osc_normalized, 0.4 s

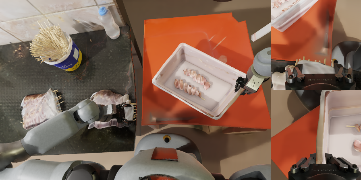R 370 -350 42, -12 3 -99, 57 82 -5, 22. L 252 175 32, 11 -50 -86, -98 -19 -1, 75. Camera 137 -8 973, 25 18 -95, 5 -98 -17

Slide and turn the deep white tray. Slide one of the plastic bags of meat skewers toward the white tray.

[0.423, -0.044, 0.015, -0.050, -0.081, 0.310, 1.00, -0.147, -0.391, 0.002, -0.062, -0.009, -0.076, 0.34]
